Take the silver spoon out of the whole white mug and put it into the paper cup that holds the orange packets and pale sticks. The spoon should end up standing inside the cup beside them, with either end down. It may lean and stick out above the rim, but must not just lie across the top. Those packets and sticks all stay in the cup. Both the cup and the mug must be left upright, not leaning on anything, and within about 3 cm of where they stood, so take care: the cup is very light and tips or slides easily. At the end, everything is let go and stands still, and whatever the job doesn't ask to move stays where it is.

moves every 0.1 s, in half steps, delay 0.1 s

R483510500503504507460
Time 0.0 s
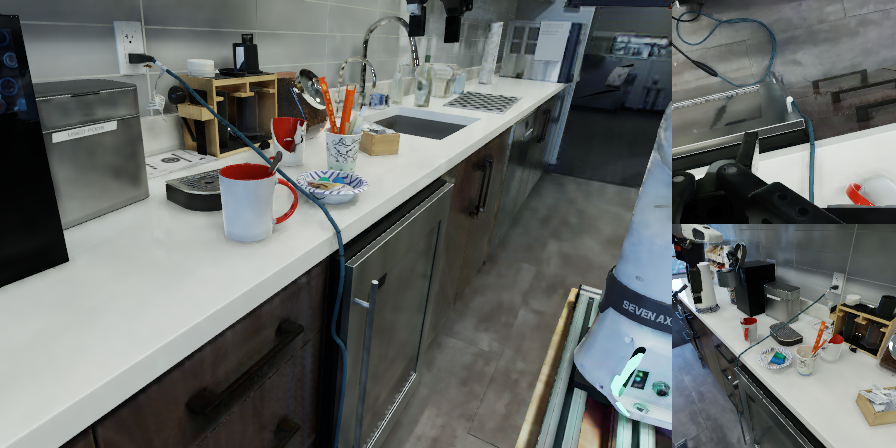C524 R534508421504599487431493428088e628445359

R464518499507506515460
R440532499513512524460
R424542493515514530461
R440536487511514525472
R440536484512514528482
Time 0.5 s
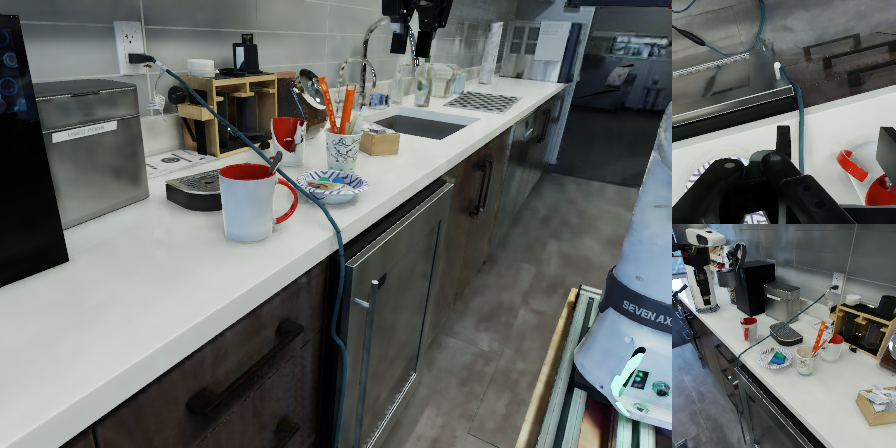C524 R525512423493599493429490430049e628445358

R436536486514516532492
R449528488512514528500
R446534486512514528500
R439536489514516532500
R449528488510514527500
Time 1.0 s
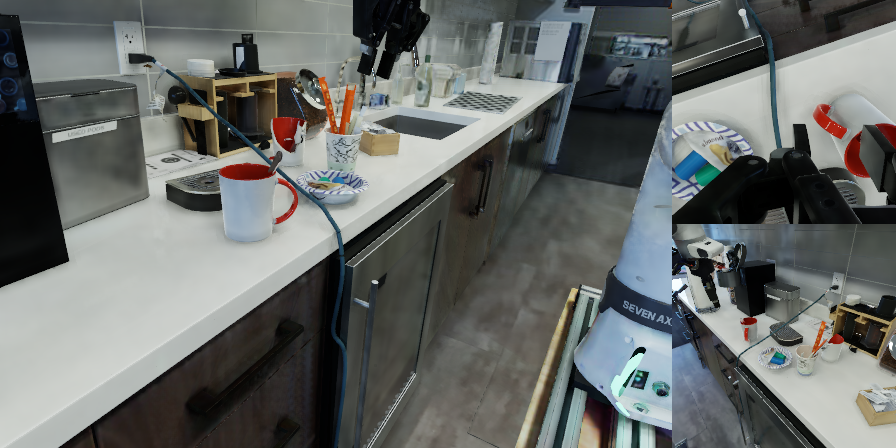C524 R512519423476597502426483435036e629445357

R447536489510512524500
R443538491511512523500
R445536495508510520500
R442544495506508516500
R444544499504506512500
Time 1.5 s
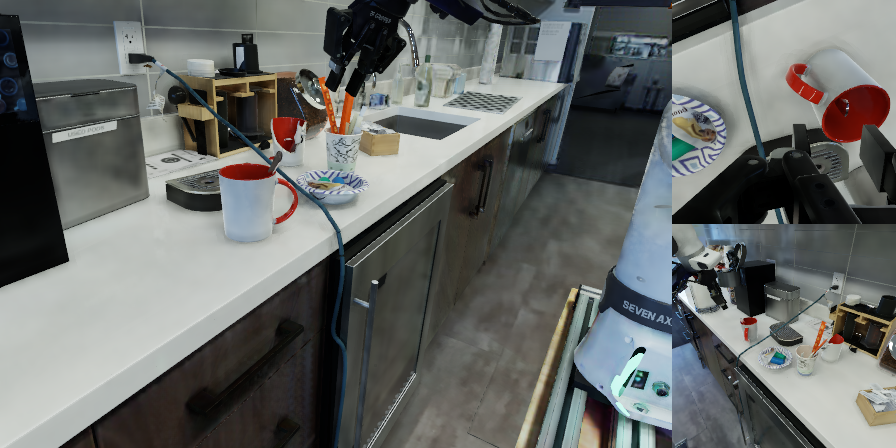C524 R501525422463592511425477438036e627445356

R446542503501506508500
R452538502500504507500
R457530501501504506500
R466524500499504504500
R470518498
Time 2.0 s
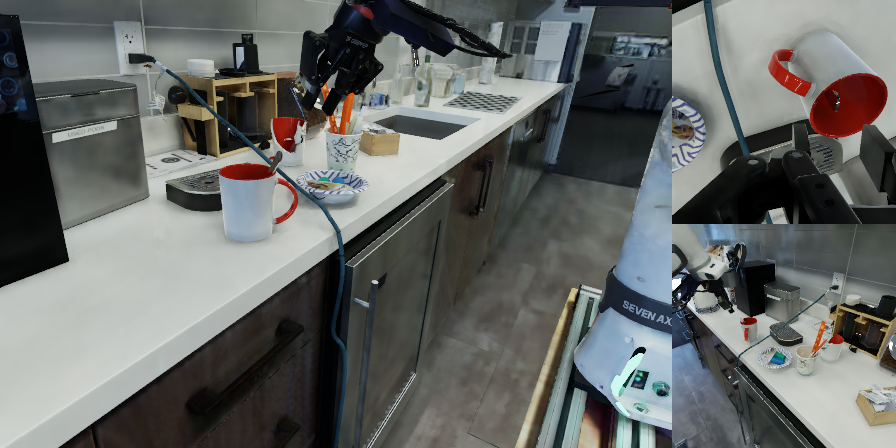C524 R493532423458590514425475439036e620443360

R474512499499502504500
R476508500
R476508500
R476508500499502504500
R477506498
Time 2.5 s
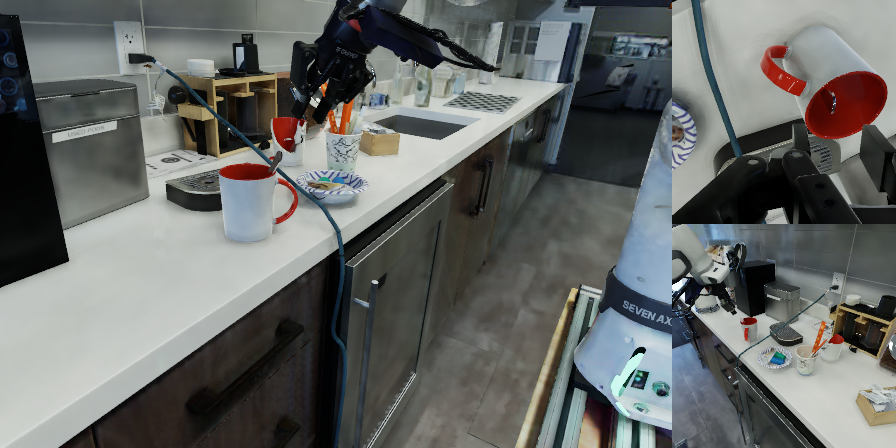C524 R490535424457589515425474439036e617442362

R482504497
R487500498
R490498497
R490496497
R492496497
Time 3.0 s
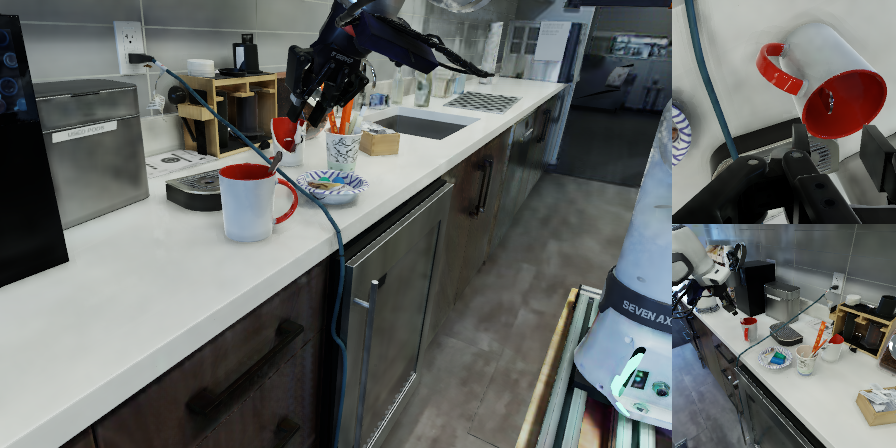C524 R488536424456589516425474439036e615441363

R492496497
R496498499
hold
hold
hold
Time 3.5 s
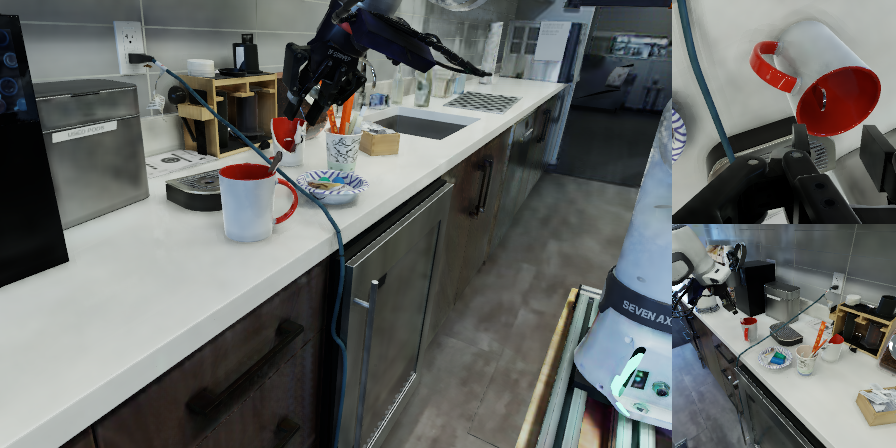C524 R487536423456588515425473440036e614441364

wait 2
R487526501500504500500
R474546501500506500500
R469560502500508500500
R471566506501506498500
R476558513
R481548516
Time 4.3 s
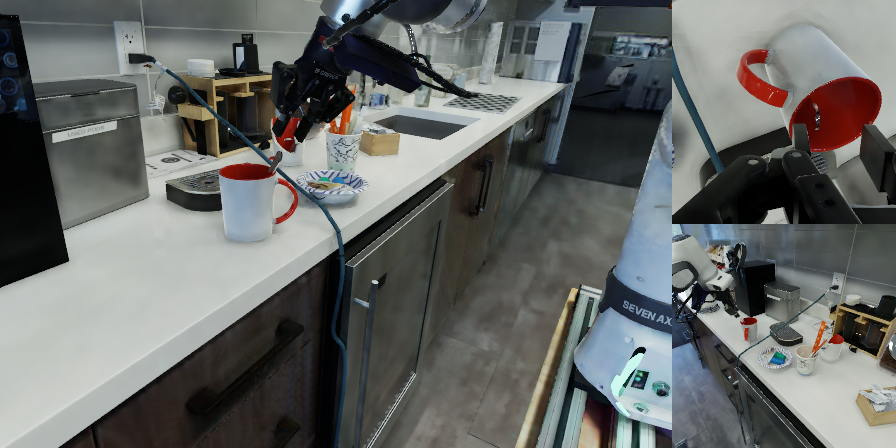C524 R482543422455588515423471443036e608440367

R488530516
R490522515
R492516514
R494516513
R494518513
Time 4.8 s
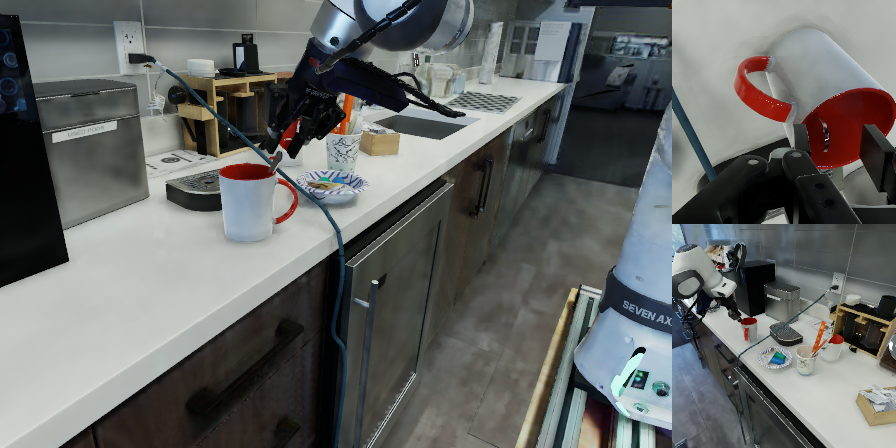C524 R480549423456588516423471444036e601440371

R494518513
R494518513
R495514511
R497508510
R499504509
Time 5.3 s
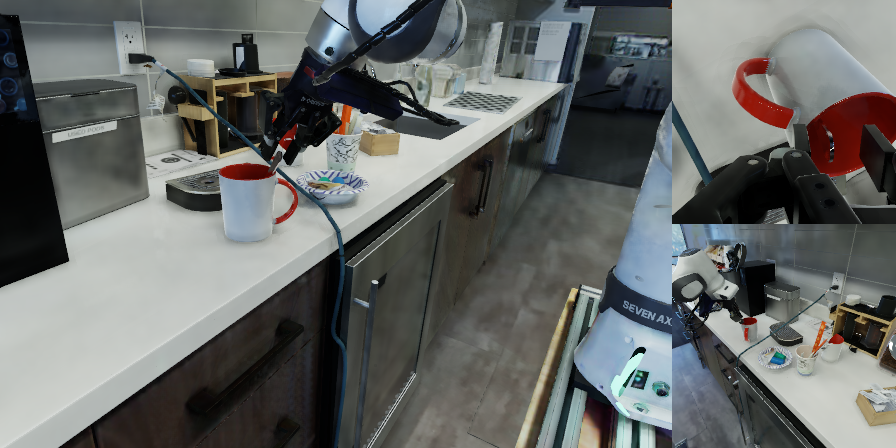C524 R478552424456588516423471444036e598440373

R501500508
R503500507
R504500508
R505500506
R504500505
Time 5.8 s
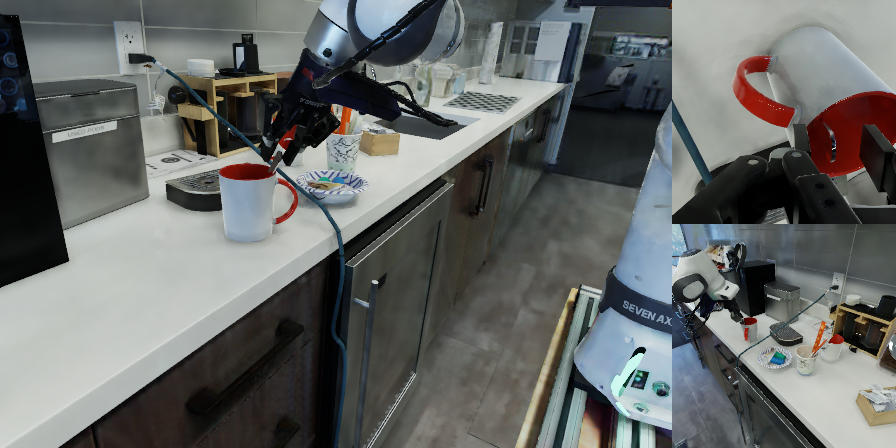C524 R478552425456588516423472443036e598440373

hold
hold
hold
hold
R501500498500500500464
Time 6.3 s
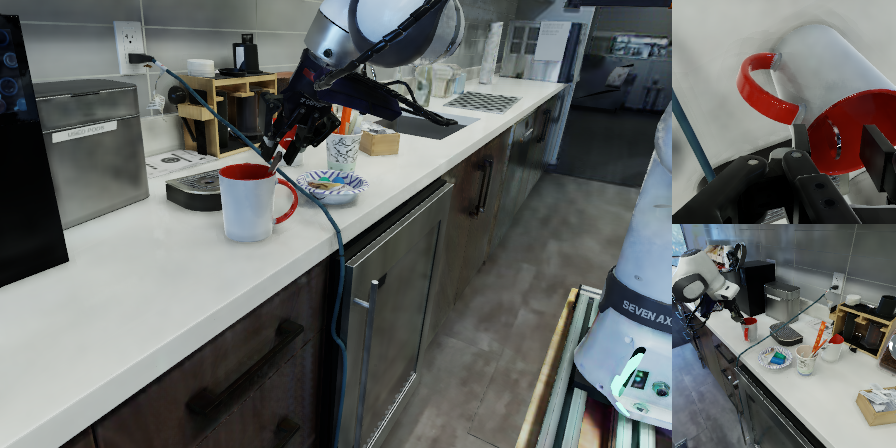C524 R478552425456588517423473443036e597440373

R501500498500500500464
R501500498500500500467
R501500498500500500478
R501500498500500500488
hold
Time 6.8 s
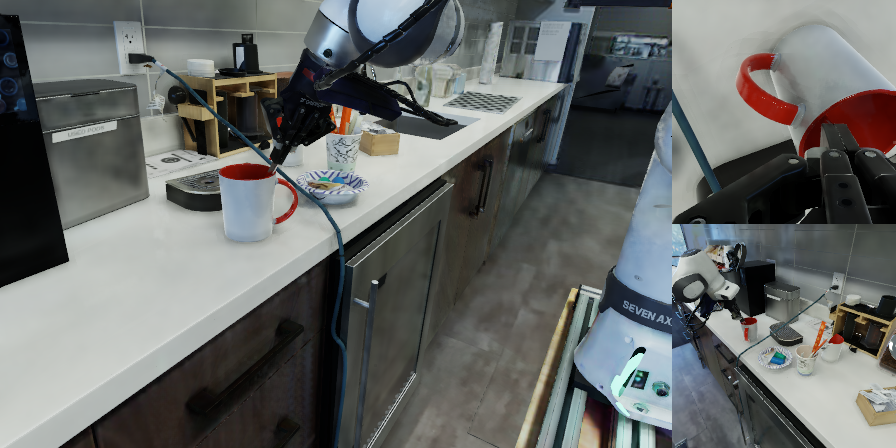C524 R478552425456588517423473443003e598440373

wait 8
R503500500
hold
R507472497
R512446496
R522404493
R530368489
R536342487
R539332483
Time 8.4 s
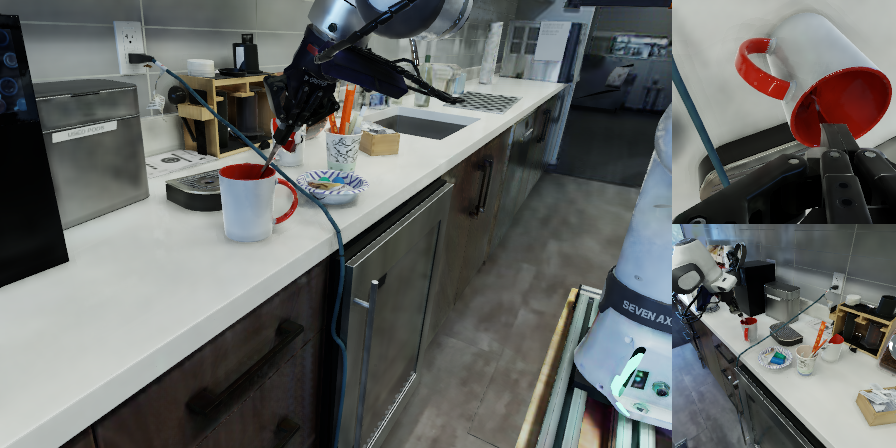C524 R480542425457588518423474443002e604440368

R544340500497498498498
R546352518496494495498
R544392546498486489498
R538430571502478484498
R531460584502474480498
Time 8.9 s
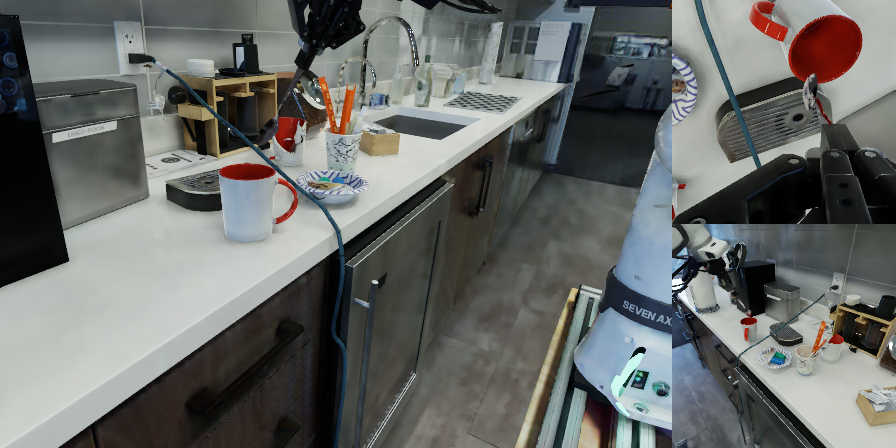C524 R488515428458589519423476441002e618442359

R525482592502472480498
R519492597502470480498
R516496602503470478498
R505498575500478483498
R504498577500478483498
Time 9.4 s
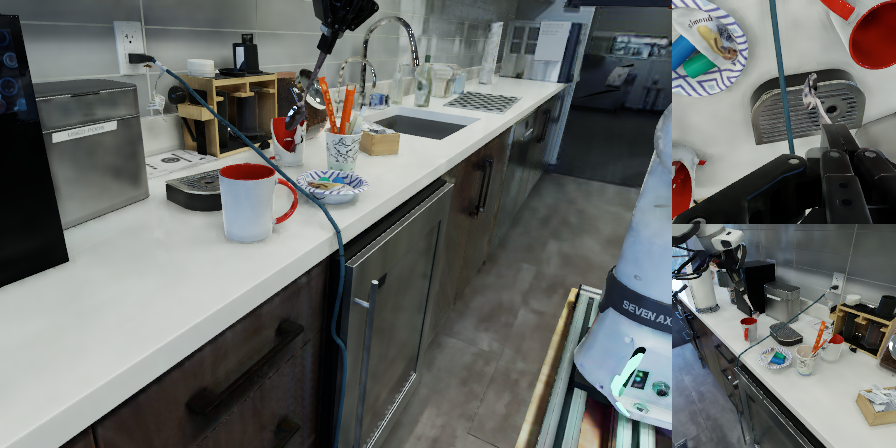C524 R495512444466592517429486431002e616441364

R506496581501476481498
R513494593504472481498
R510494576502478484498
R510496579502478484498
R512496583503476482498
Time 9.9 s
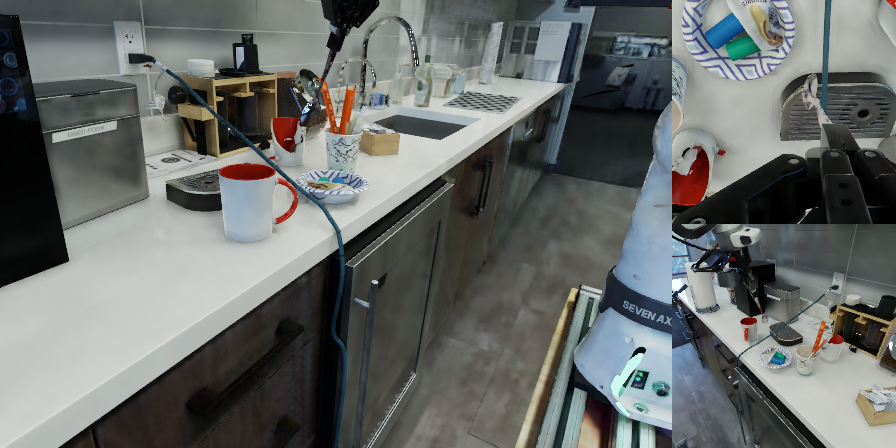C524 R499511457473595516436495424002e610440370

R514494594502474480498
R510496576502478484498
R509496580502478484498
R511498584502476484498
R516498595501474481498
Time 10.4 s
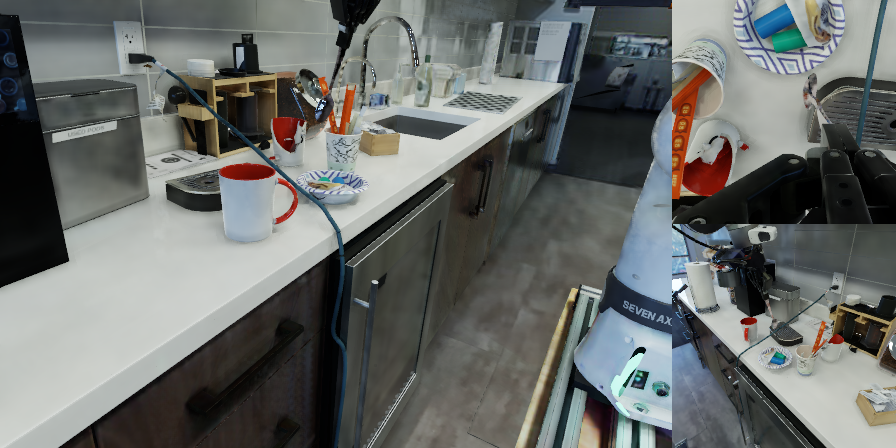C524 R503511470479596517444502417002e604440377

R509498577502478484498
R508498579502478484498
R507498573502478484498
R508498572500478483498
R507498569500480486498
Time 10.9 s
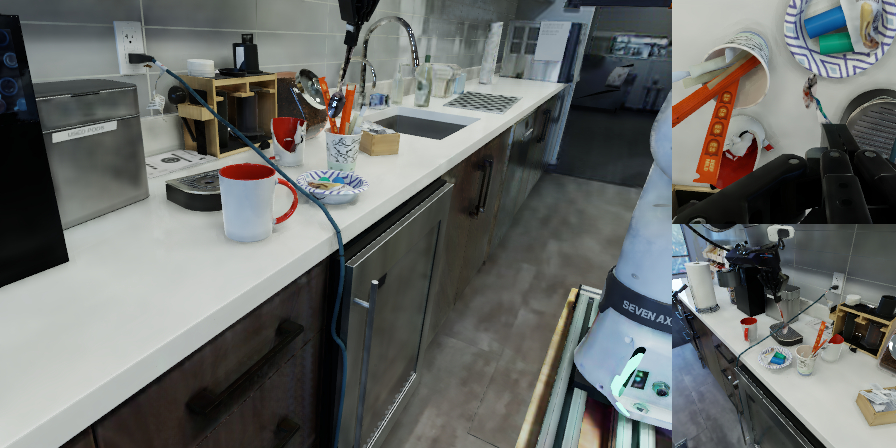C524 R507510483486597518453509412002e598441383

R506498561499482487498
R503500551498484489498
R501500543500486490498
R499500536499488492498
R500500532499488492498
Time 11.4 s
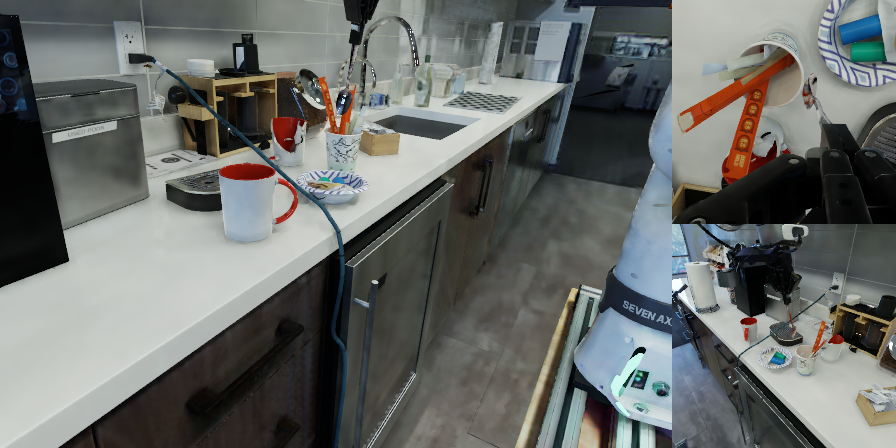C524 R509510492490598518460513409002e594442388

R499500529499488492498
R501500530499488492498
R499500529497490493498
R498502523499490494498
R497502518498492496498
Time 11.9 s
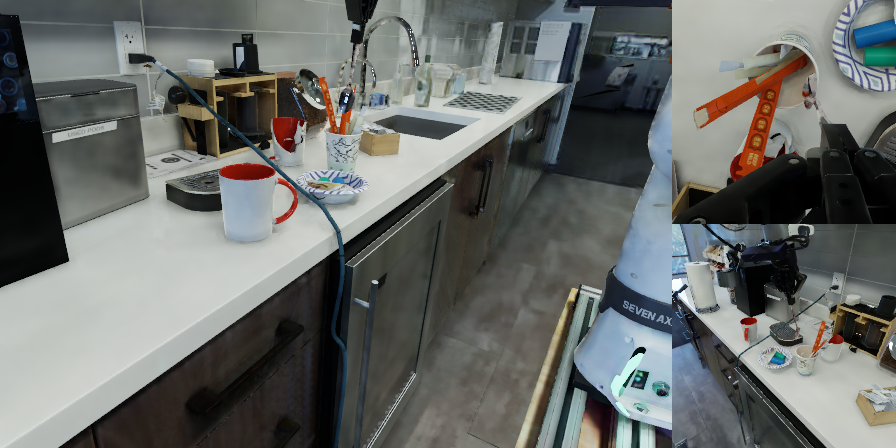C524 R510510495492598519462515408002e592443390

R496502512498492496498
R496502509498492496498
R496502509498492496498
R496502509497494498498
R494502508497494498498
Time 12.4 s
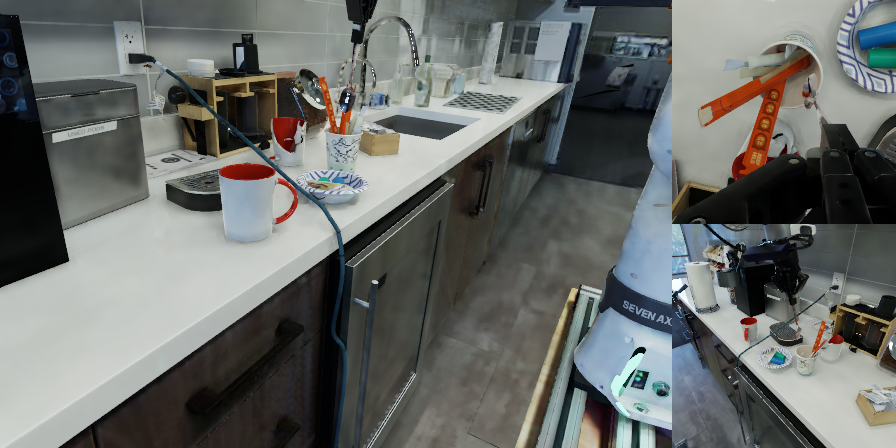C524 R510510496493598519464515408002e591443391

R495502507
R494502501
R495500497
R495500494
R496498492
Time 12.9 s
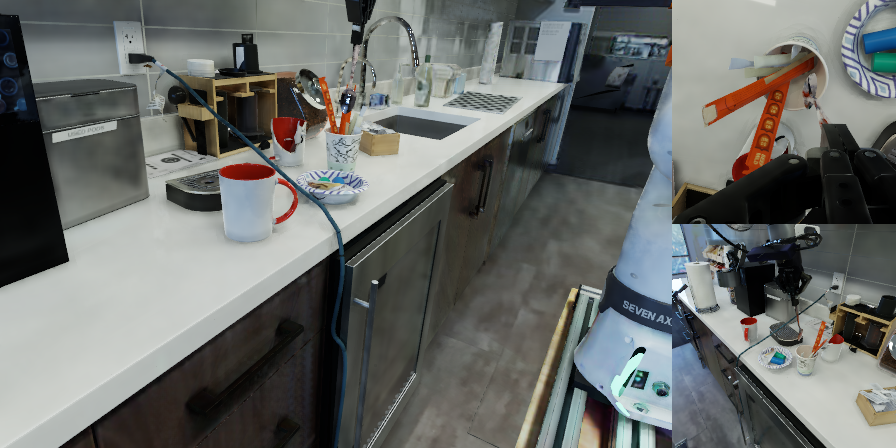C524 R510510498494598518467515407002e590444392

R497498493
R499500494
hold
hold
hold
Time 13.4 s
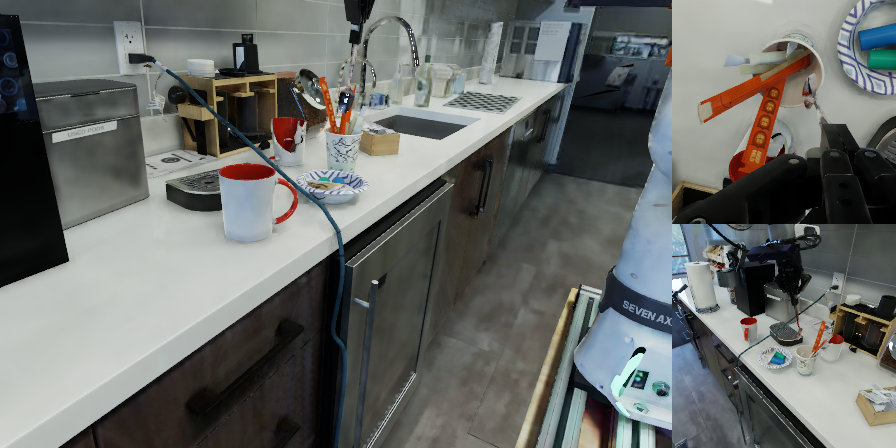C524 R509510497493598517466514407002e590444393

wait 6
R497528508
R493556517
R489564522
R485582531
R483592534
R484576530
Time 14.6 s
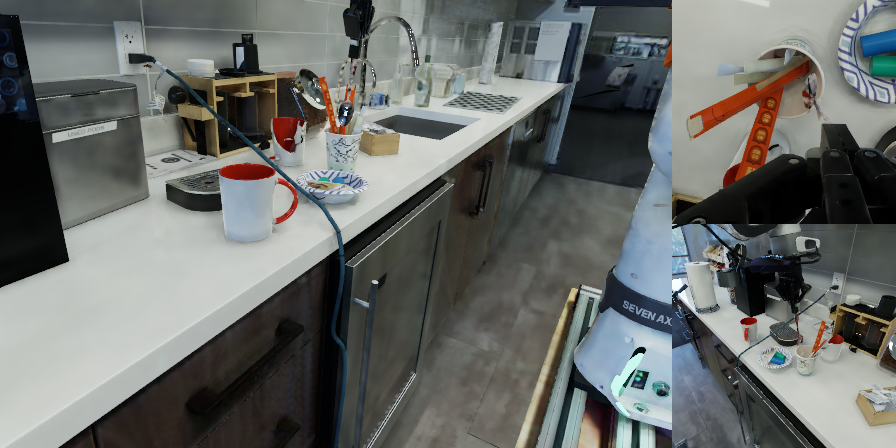C524 R509518498494598516466513407002e588444394

R487578525
R490572520
R493562517
R492558514
R492550514
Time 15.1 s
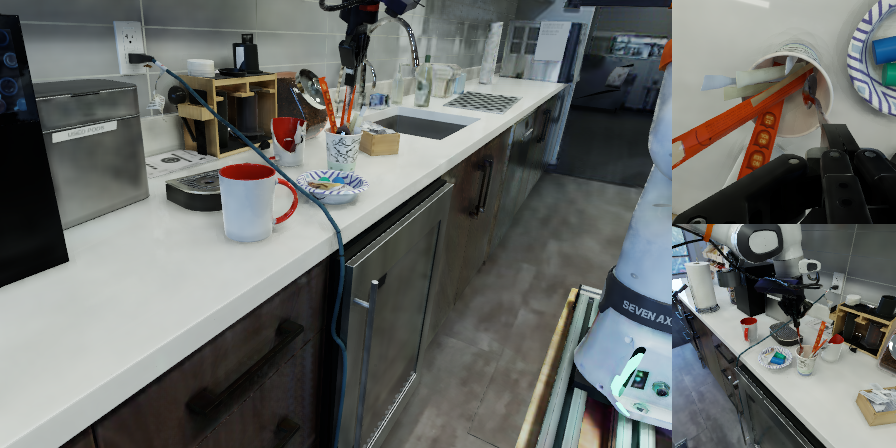C524 R508532500494599516466514407002e586446397

R492544514
R492534514
R492530514
R492526514
R492526514
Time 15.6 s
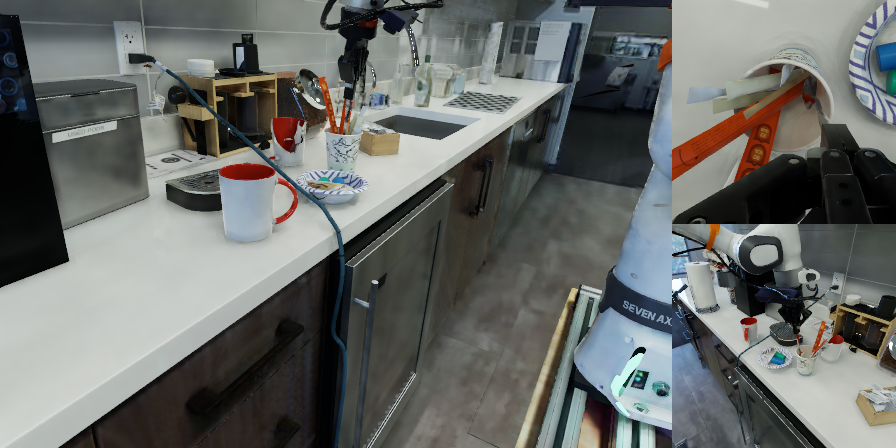C524 R508538500494598516467514407002e584446398

R494526513
R494528513
R492524514
R492518514
R492512514
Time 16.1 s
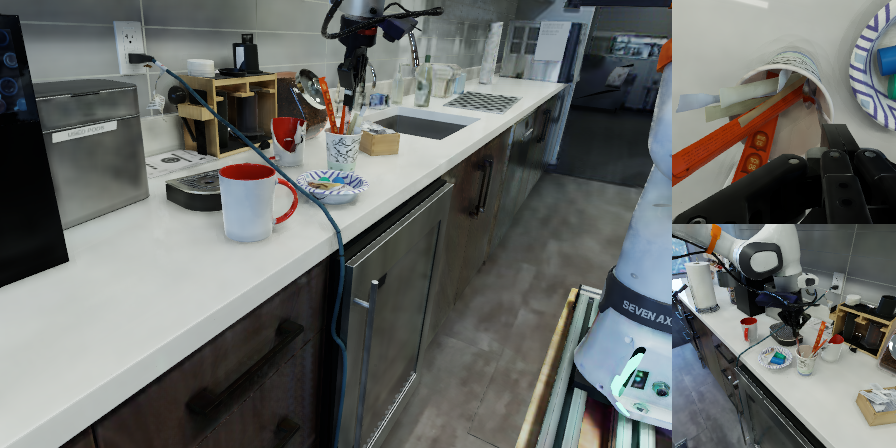C524 R508541500494598516467514407002e584447398

R492510514
R492508514
R492508514
R494508513
R497506510
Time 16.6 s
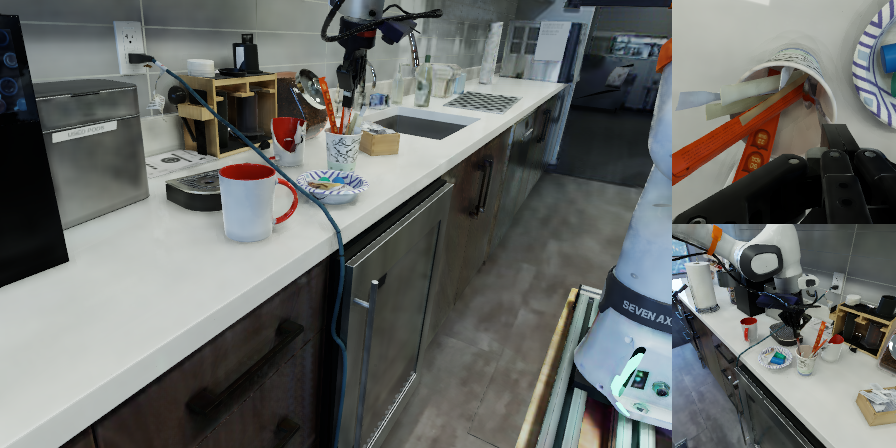C524 R507542501494598517467514407002e584447398

R498502506
hold
R497496500
R496496499
R496496499
R497496500
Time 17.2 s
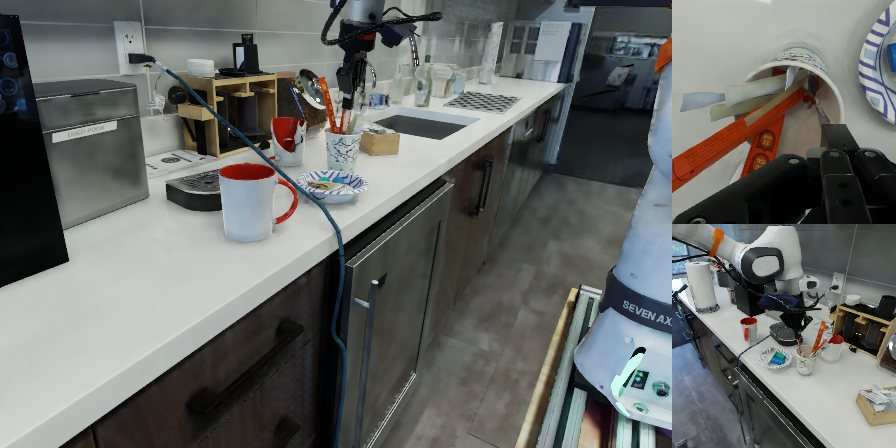C524 R507543502493598518466514407002e583447399

hold
hold
hold
hold
hold
R501502498500500500534
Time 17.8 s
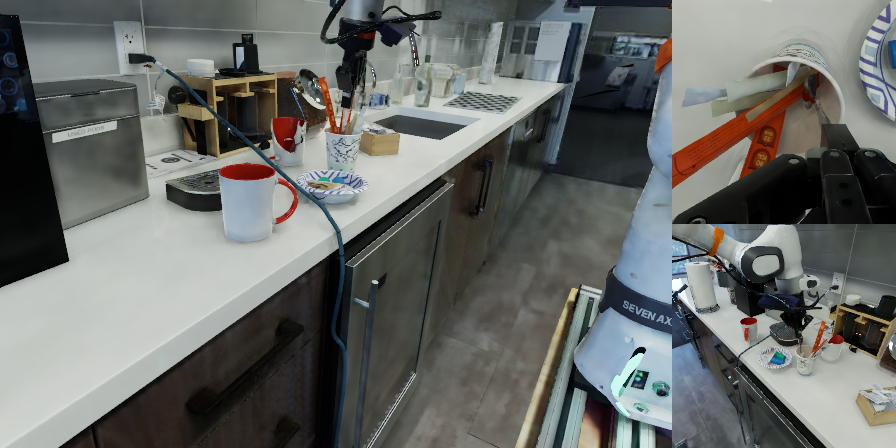C524 R507542502493598518466515407002e583447399

R501502498500502500534
R501502498500502500531
R501502498500502500521
R501502498500502500511
hold
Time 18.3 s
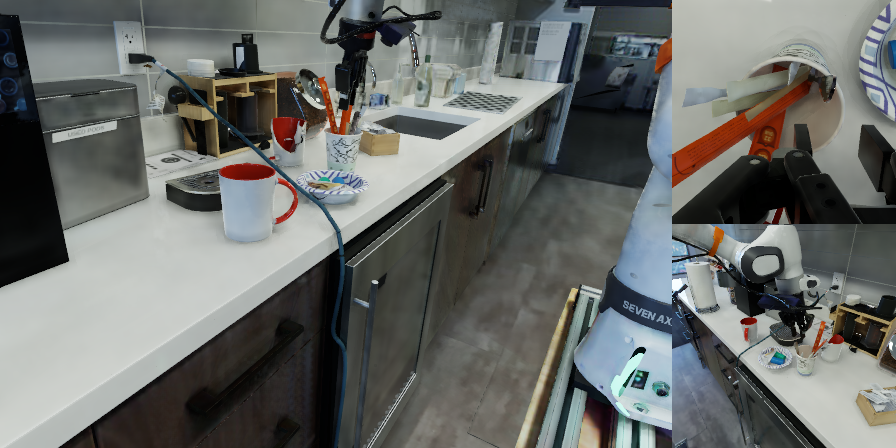C524 R507542502493598518466515407035e583447399

hold
hold
hold
hold
hold
hold
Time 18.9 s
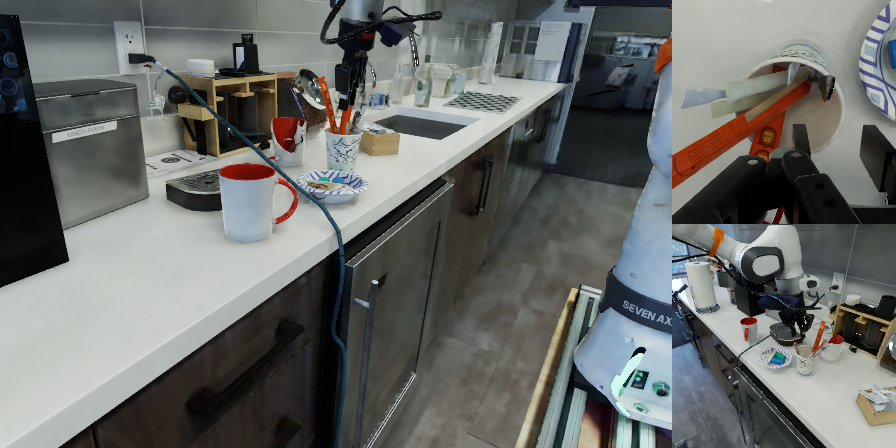C524 R507543502493598518466514407036e583447399

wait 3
R501498498
hold
R502474494
R503450490
R511426478
R517408466
R536406440
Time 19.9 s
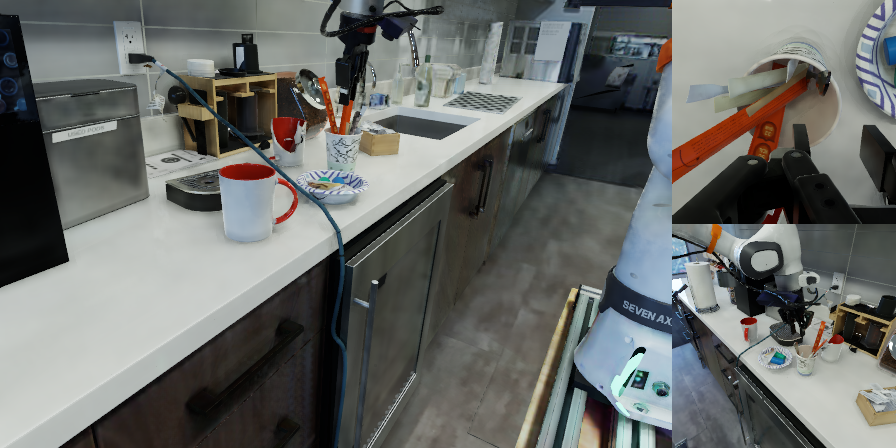C524 R507538501492598518465514407036e585446397

R549410417
R545438429
R536464447
R525486469
R516500484
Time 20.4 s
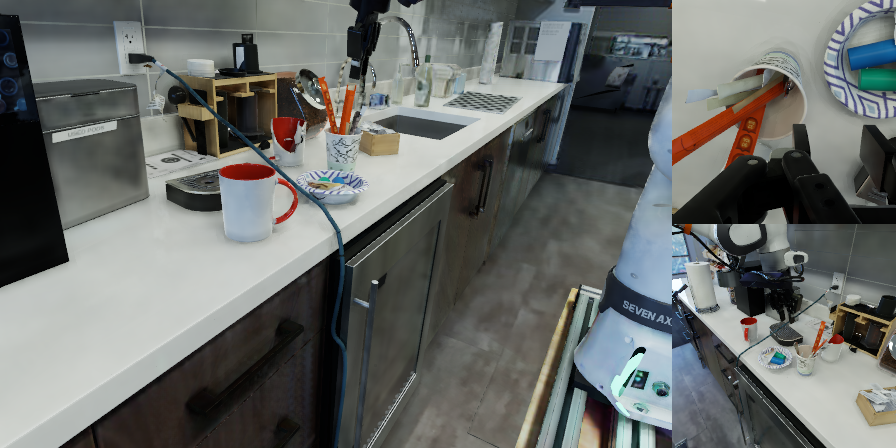C524 R512525492491598518465513407036e593442389

R513504492
R511500495
R507496497
R504494498
R502494497
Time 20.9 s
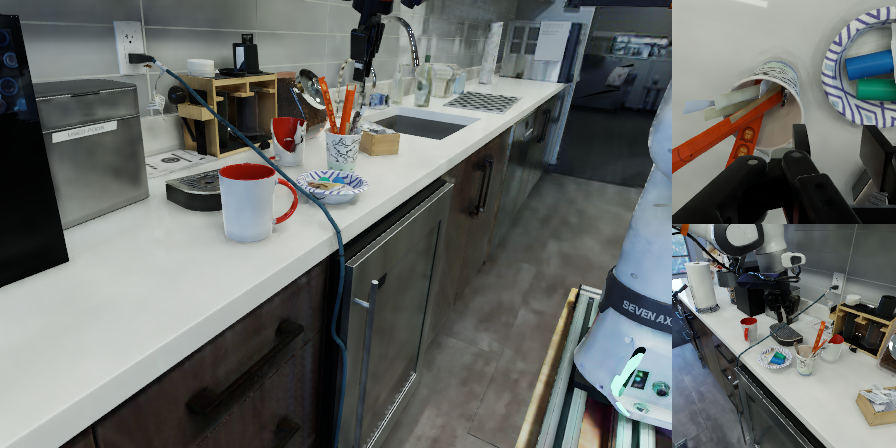C524 R513526491493598518465514407036e594442388

R502496497
hold
hold
hold
hold
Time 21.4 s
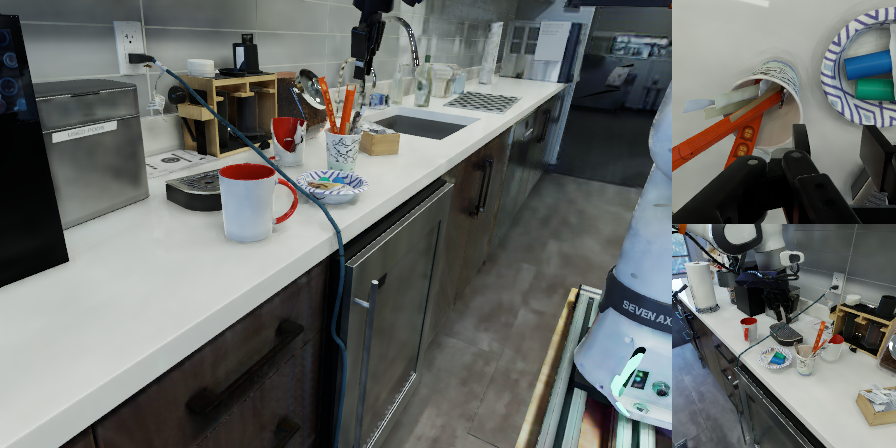C524 R513525490493598518465515407036e595442387

hold
hold
hold
hold
hold
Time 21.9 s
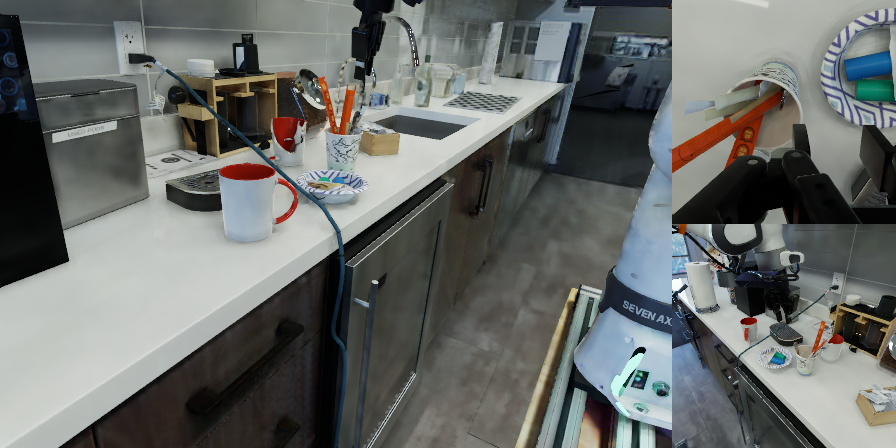C524 R514525490493598518465515407036e595442387

hold
hold
hold
hold
hold
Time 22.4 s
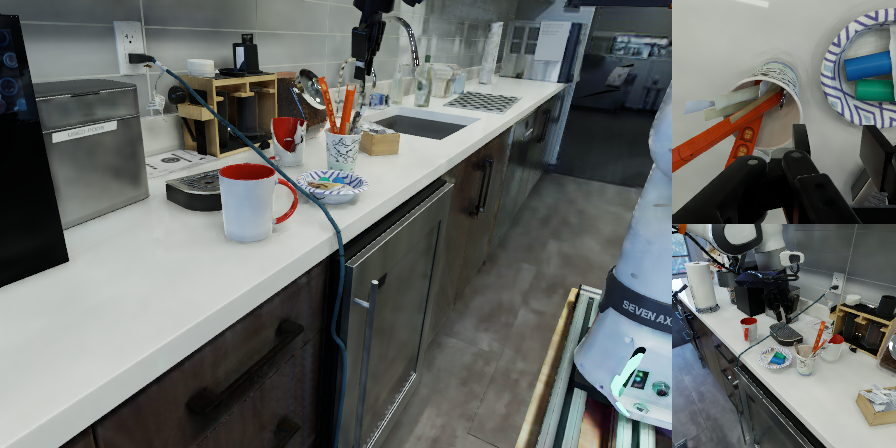C524 R514525490493598518465515407036e595442387

done
